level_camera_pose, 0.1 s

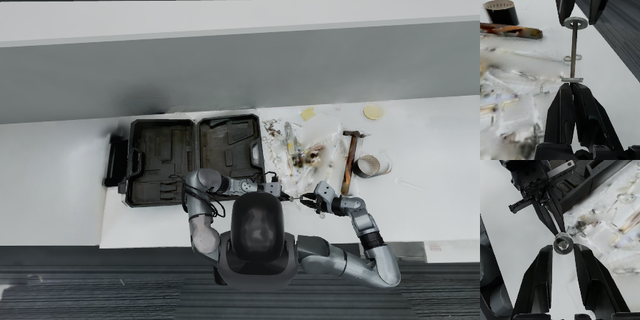R 218 893 167, -75 60 28, 51 25 82, 19. L 168 941 178, 93 33 -16, -17 -1 -99, 3. Camera 1022, -1 94 33, 100 1 0
R554723292425560528551525582019 L542735294593533484483499401003

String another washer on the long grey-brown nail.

R554724292425560528550524583006 L542735294593533483483499402000
